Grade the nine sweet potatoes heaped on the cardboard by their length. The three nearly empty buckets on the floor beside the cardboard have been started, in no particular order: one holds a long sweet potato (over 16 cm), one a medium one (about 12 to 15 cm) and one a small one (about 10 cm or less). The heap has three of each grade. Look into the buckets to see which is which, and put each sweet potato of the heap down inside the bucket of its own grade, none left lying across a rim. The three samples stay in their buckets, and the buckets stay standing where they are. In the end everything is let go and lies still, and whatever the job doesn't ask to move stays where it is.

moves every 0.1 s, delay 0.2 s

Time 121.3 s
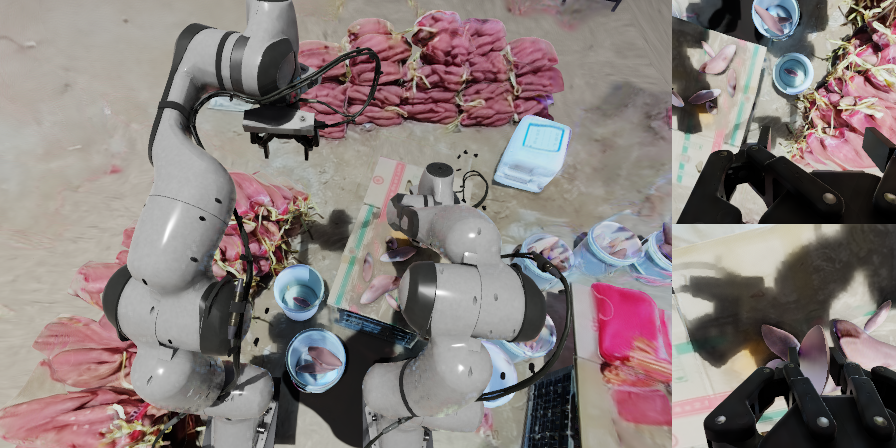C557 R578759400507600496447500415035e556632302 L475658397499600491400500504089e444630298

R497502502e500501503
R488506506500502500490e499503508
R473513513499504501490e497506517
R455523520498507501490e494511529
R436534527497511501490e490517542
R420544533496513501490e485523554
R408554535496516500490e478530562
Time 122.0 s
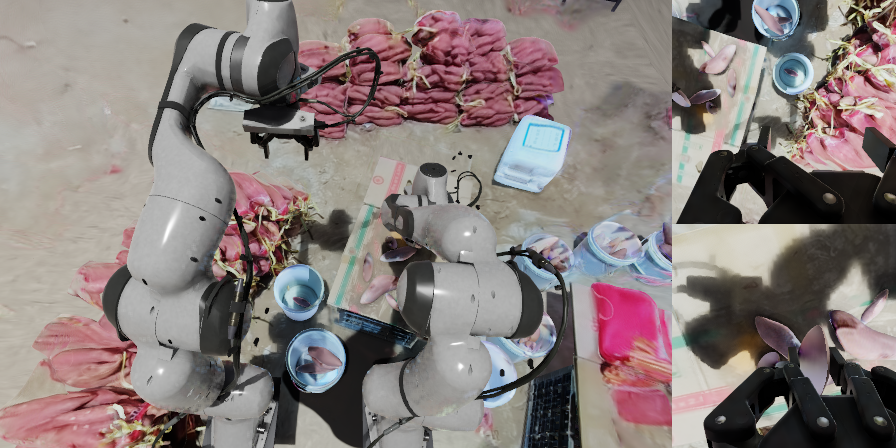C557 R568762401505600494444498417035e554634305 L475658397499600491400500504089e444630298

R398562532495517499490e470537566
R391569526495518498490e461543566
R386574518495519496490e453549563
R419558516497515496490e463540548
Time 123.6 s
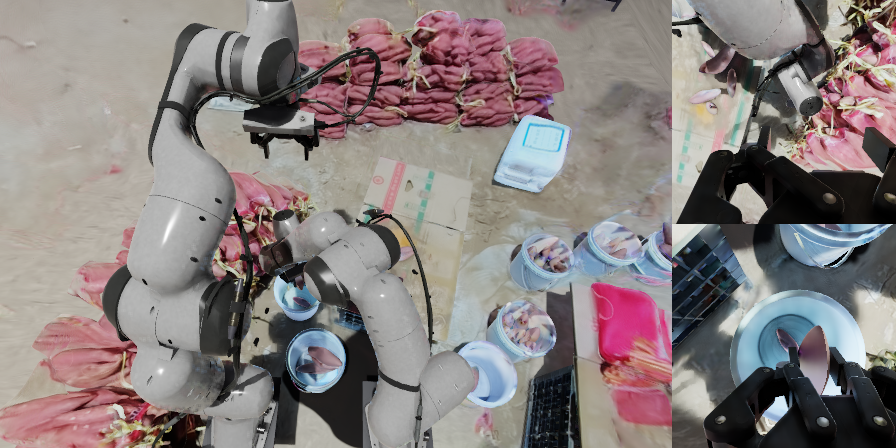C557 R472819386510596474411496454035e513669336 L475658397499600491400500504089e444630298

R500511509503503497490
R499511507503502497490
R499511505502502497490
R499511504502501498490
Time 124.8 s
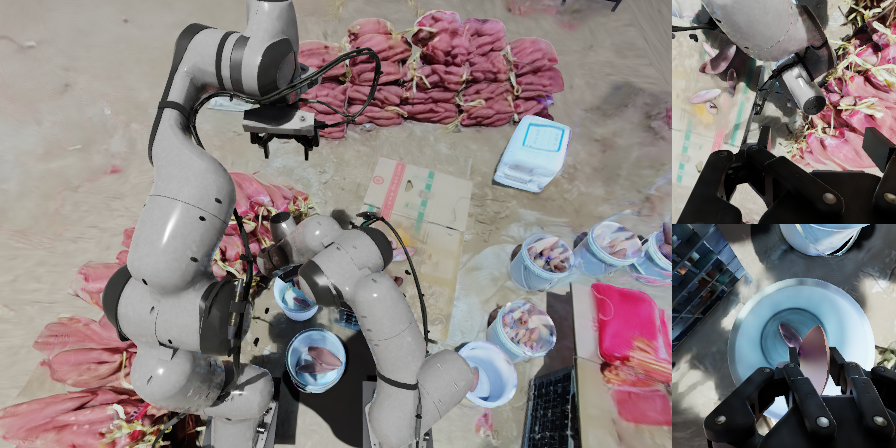C557 R471823389511597476410500457035e510674337 L475658397499600491400500504089e444630298

R501498499
R501498499
R501498499
R501498499
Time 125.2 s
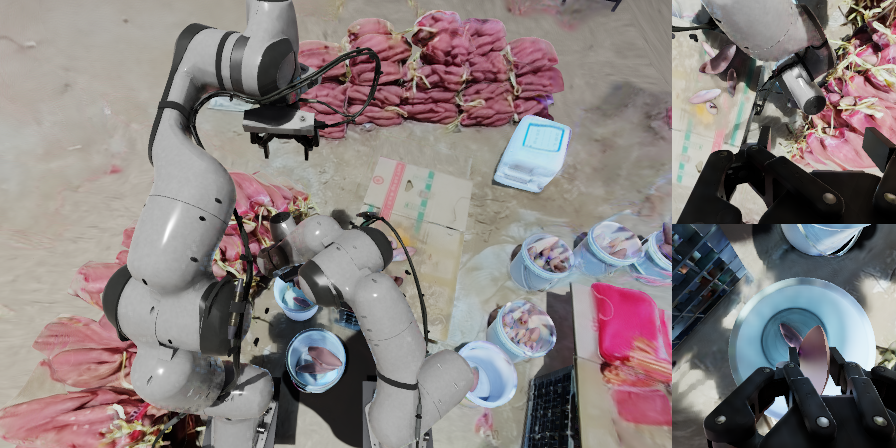C557 R471823389511597477410500457035e510673337 L475658397499600491400500504089e444630298

R501498499
R501498499
R501498498
R501498498
R501499498
R501499498
R501499498
R501499498
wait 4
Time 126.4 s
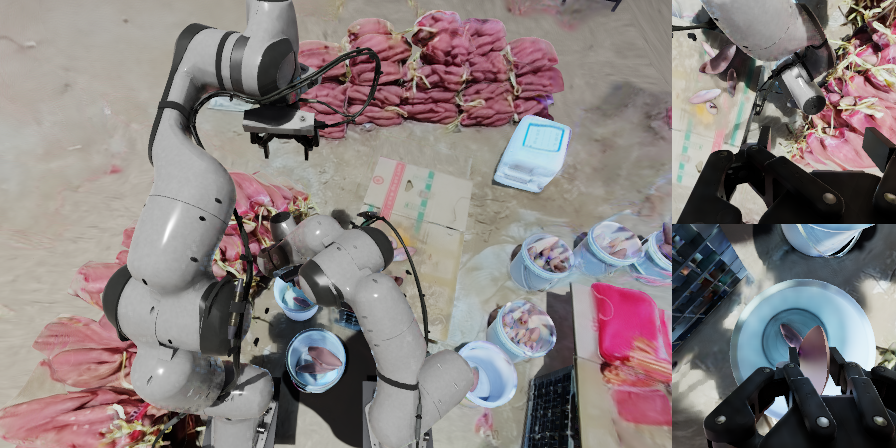C557 R472822389511597477410500457035e510673337 L475658397499600491400500504089e444630298

hold
R499514499
R500528499
R500541499
R499552499
R498559502
R495561505
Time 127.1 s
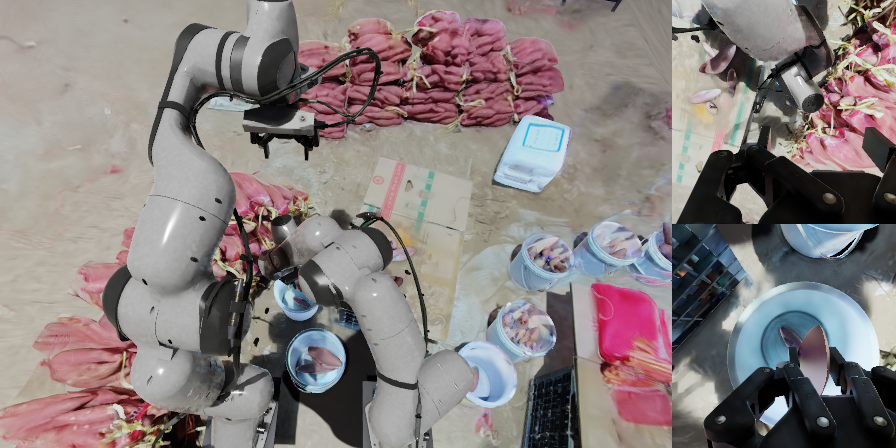C557 R473828386511596476410500457035e510677338 L475658397499600491400500504089e444630298

R494557508
R493558510
R493558511
R494556511
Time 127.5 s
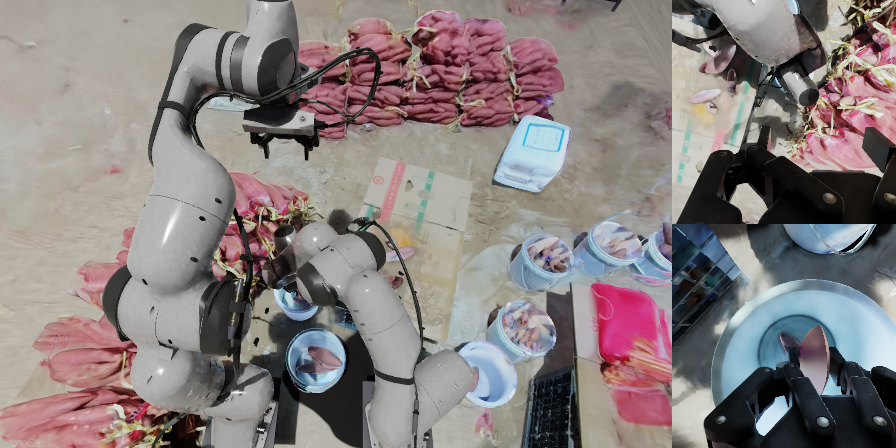C557 R473842385512596476410500457035e508687341 L475658397499600491400500504089e444630298

R494558510
R495560509
R495557509
R495549509
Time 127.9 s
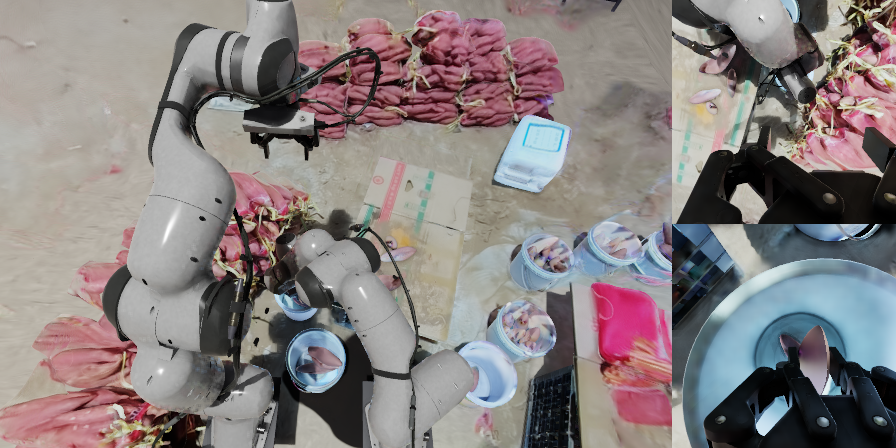C557 R473853385512596475410500457035e506696343 L475658397499600491400500504089e444630298

R495540509
R495533509
R495529509
R496525508
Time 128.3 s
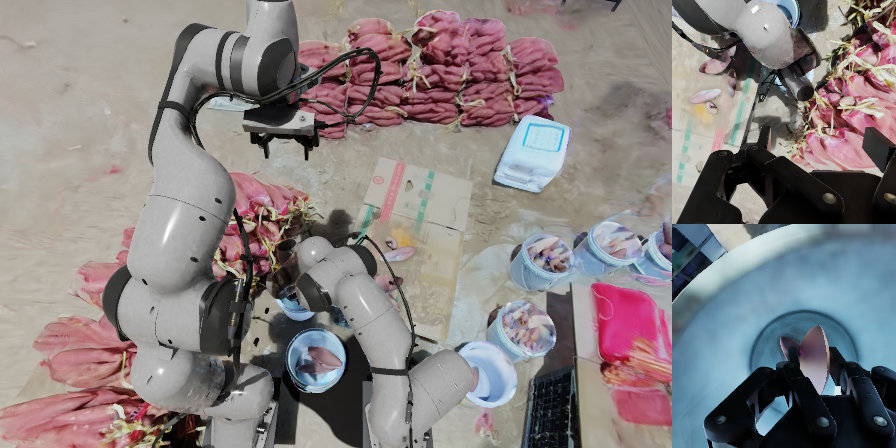C557 R473865386511596475410500457035e506707344 L475658397499600491400500504089e444630298

R496522506
R497518505500500500522
R498515505500500499522
R498513504500500499522
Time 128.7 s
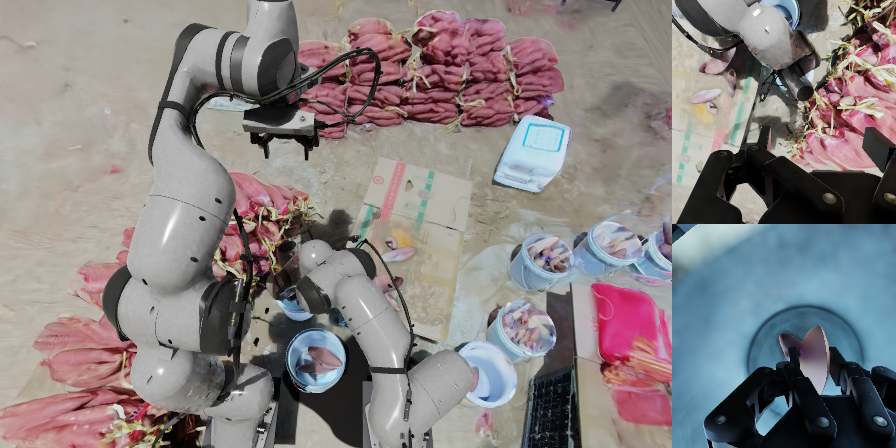C557 R472868386511596476410500457035e506711344 L475658397499600491400500504089e444630298

R499512503500499499515
R500511502499499499505
R500510501
R500507501
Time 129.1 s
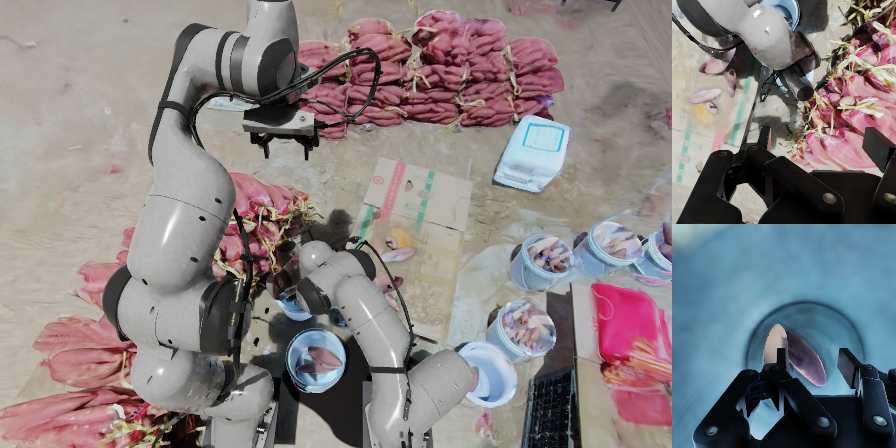C557 R472869387511597476409500458057e506713344 L475658397499600491400500504089e444630298

R500504502
R500500502
R500498502
R500497501
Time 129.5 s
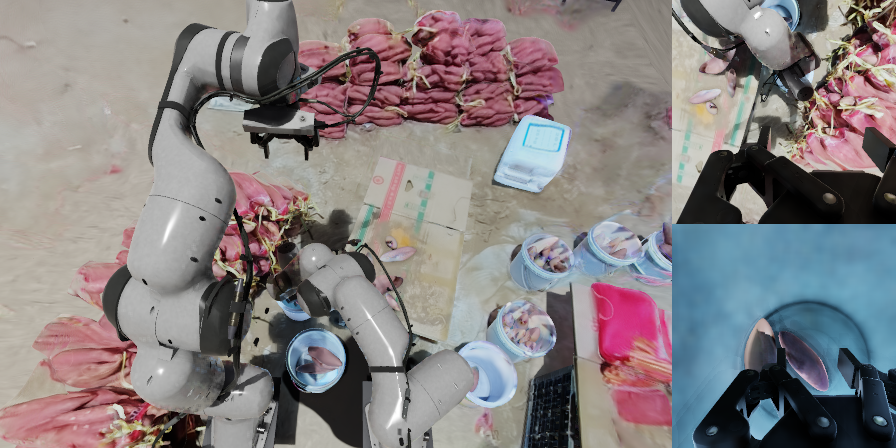C557 R472872387511596475410500457057e506716344 L475658397499600491400500504089e444630298

R501498500
R502494499
R502491499
R502478499
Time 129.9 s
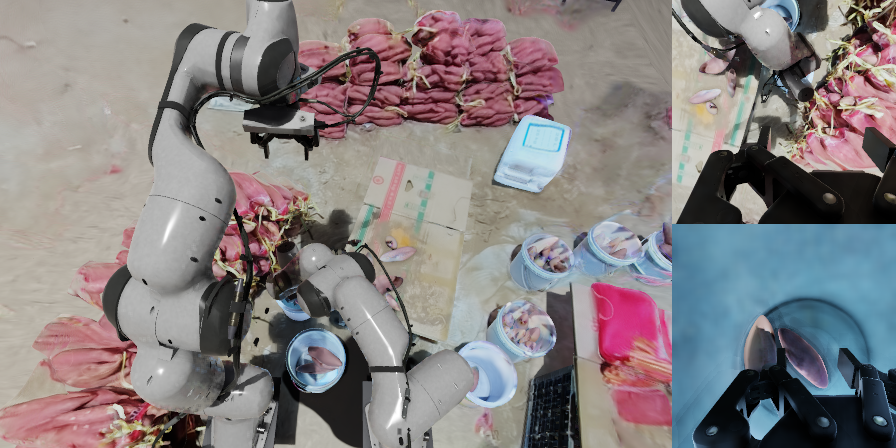C557 R471872388511596476410500457057e506716344 L475658397499600491400500504089e444630298

R502466499
R503445497
R505428495
R507416492499500499531
R508410489499500499531
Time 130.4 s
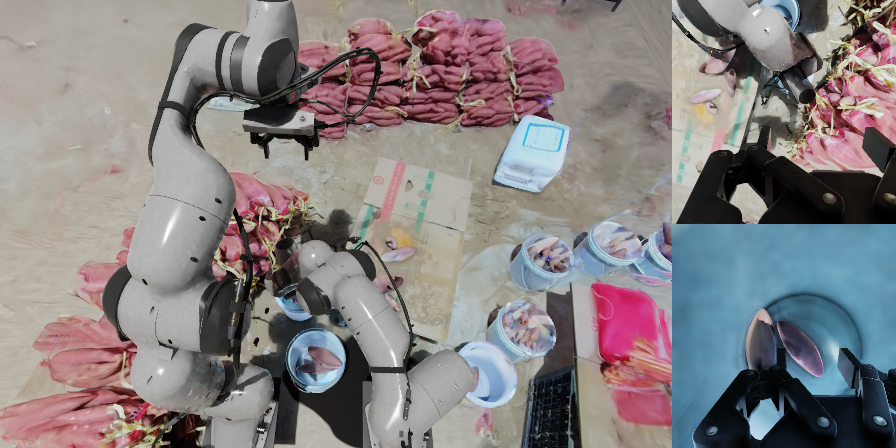C557 R470866390511597476410500457057e506711344 L475658397499600491400500504089e444630298

R510431486499500499528
R511433485505500502518
R512433485512500505508
R511427485511500505500
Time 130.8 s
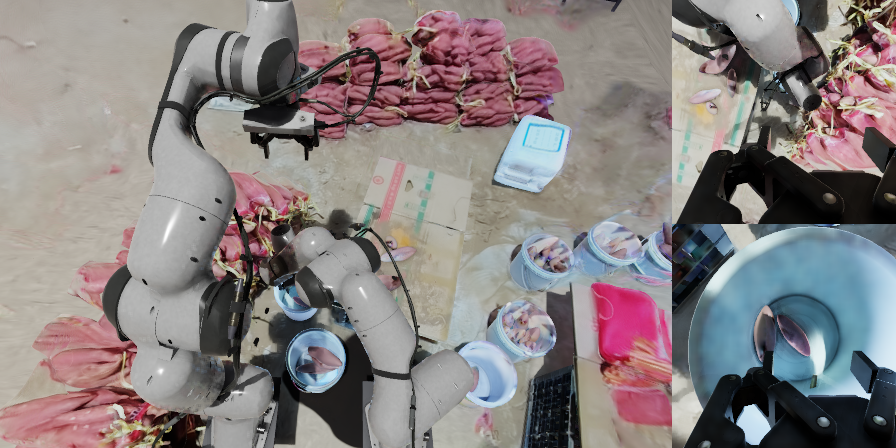C557 R469845392511597477410500457084e507693342 L475658397499600491400500504089e444630298

R512419484508500503500
R511413485505501501500
R510411488503501501500
R511435486
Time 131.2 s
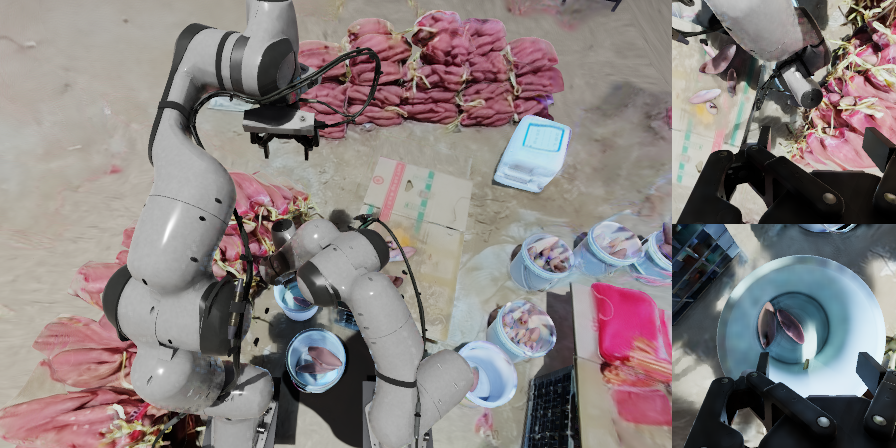C557 R469827391507599485410499456088e510676337 L475658397499600491400500504089e444630298

R511459485
R511481485
R510495486
R508499489
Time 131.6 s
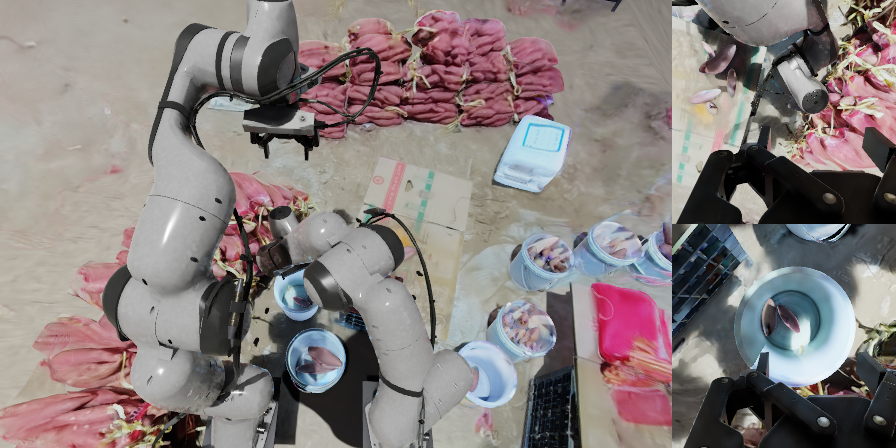C557 R469809391506599487410499456088e514662331 L475658397499600491400500504089e444630298

R505498493
R502495497
R499495500
R498496501
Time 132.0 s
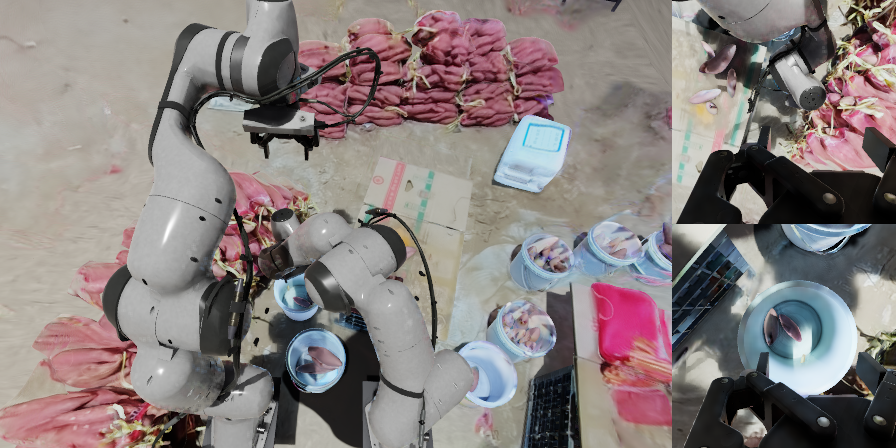C557 R472809388507599485410500457088e515660330 L475658397499600491400500504089e444630298

R498498501
R498501501
R499502501
R499503501
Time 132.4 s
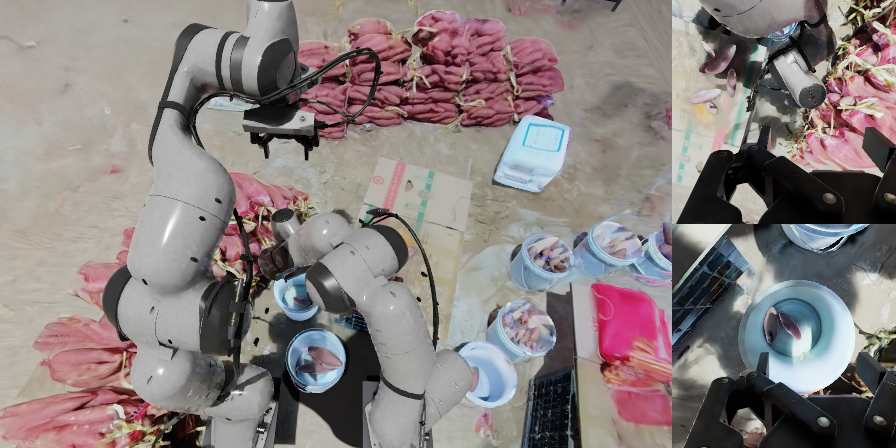C557 R472807388506599486410500457088e515659329 L475658397499600491400500504089e444630298

R499502501
R499502501
R499502501
R499502501
R499502501
R499502501
R499502501
R499502501
R499502501
R499502502
R499501502
R498500502
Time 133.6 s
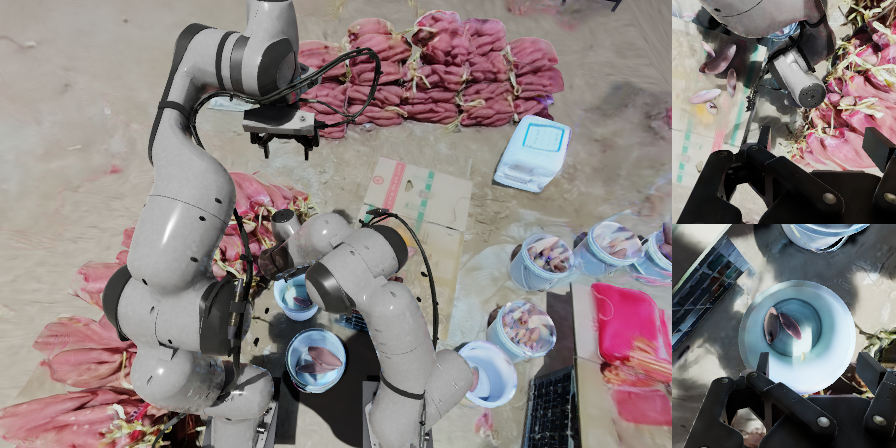C557 R472808388506599486410500457088e515659329 L475658397499600491400500505089e444630298

R498500502
R498500501
hold
hold
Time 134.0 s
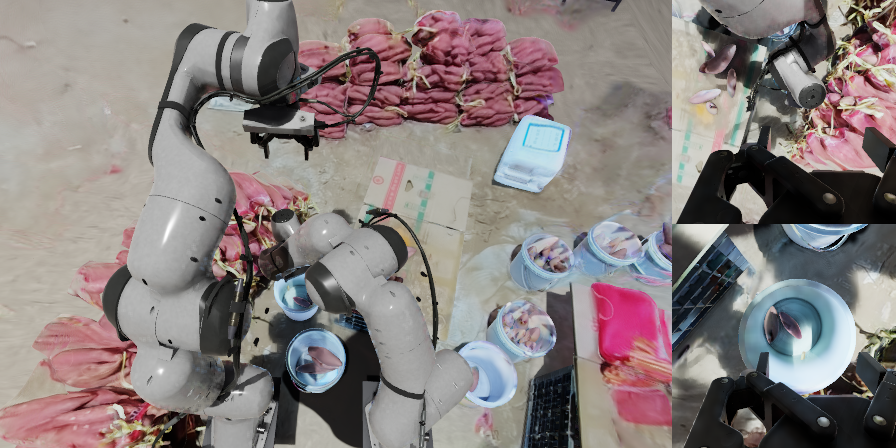C557 R472808388506599487410500457088e515659329 L475658397499600491400500505089e444630298

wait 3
R504498502500502499500e502499500
R514495509501508499500e507496501
R530490518501519499500e516492503
R549483528502530499500e528487505
R569475536503541499500e540481505
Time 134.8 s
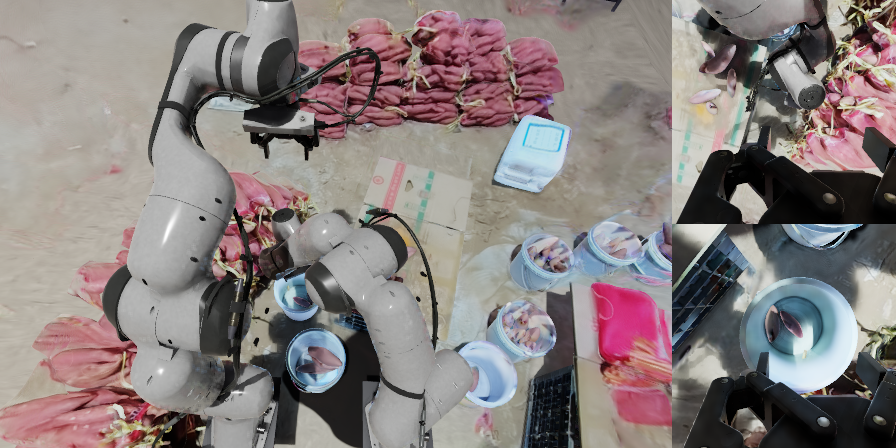C557 R473808389506599487408500461088e516659329 L475658397499600491400500505089e444630298

R586468539503549500500e550475502
R599463535503556500500e556471496
R608461527503561500500e558468490
R612460518503564499500e558467484
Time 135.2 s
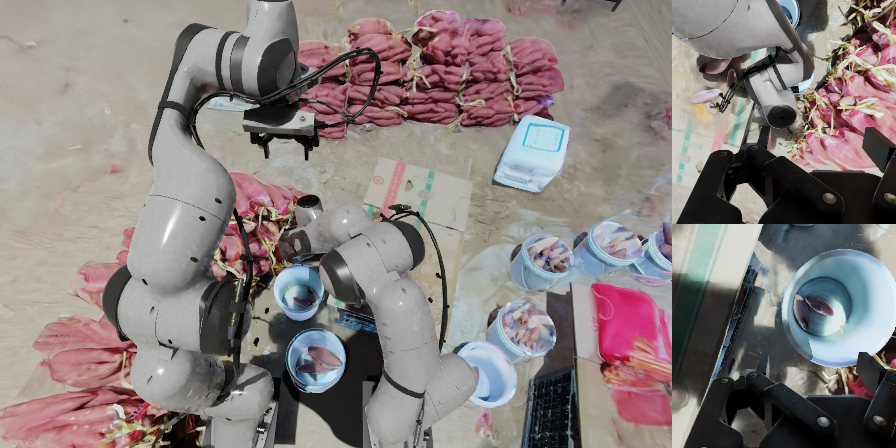C557 R491804402502599488400502500088e525657332 L475658397499600491400500505089e444630298

R611460508503564499500e555467478
R607462500502563500500e551468474
R600465492502560500500e545470471
R589468487502555500500e538473470
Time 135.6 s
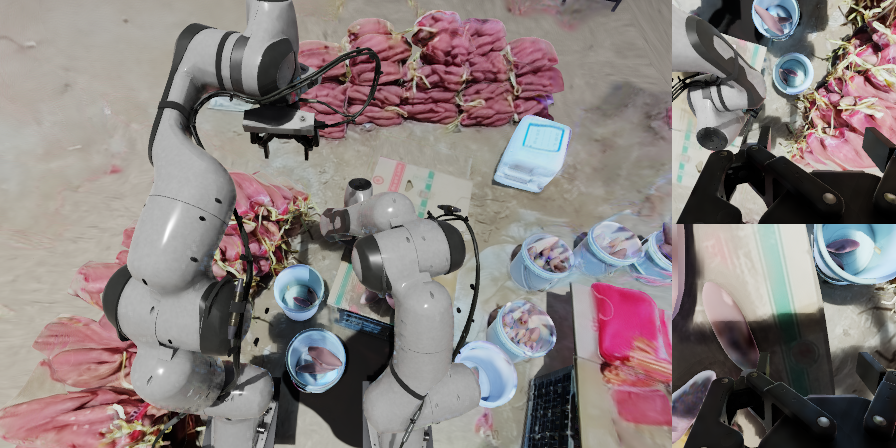C557 R526794413497600491419502559088e541651331 L475658397499600491400500505089e444630298

R575473483502547500500e531477470
R556478481502538500500e523480473
R535483482501526501500e515484478
R516489485501515501500e507488483
